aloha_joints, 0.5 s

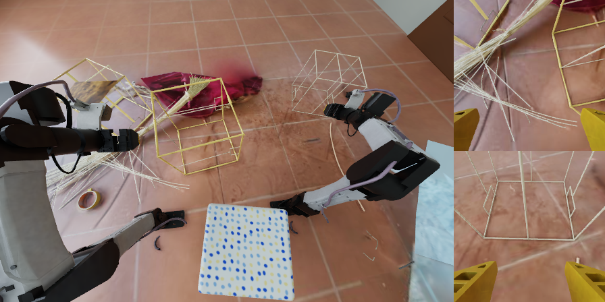R joints -38 106 80 -13 -18 -14, 447 -585 170, 79 -20 -59, -25 -97 -1, 63. L joints 12 77 98 -84 6 12, 275 350 303, 47 0 -88, -3 -100 -2, 94. Camera 57 26 690, 36 -6 -93, -9 -100 3
[0.204, 1.337, 1.713, -1.464, 0.102, 0.214, 1.00, -0.656, 1.854, 1.403, -0.222, -0.318, -0.245, 0.67]

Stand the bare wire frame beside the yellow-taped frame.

[0.204, 1.337, 1.713, -1.464, 0.102, 0.214, 1.00, -0.608, 1.881, 1.461, -0.163, -0.254, -0.174, 0.68]
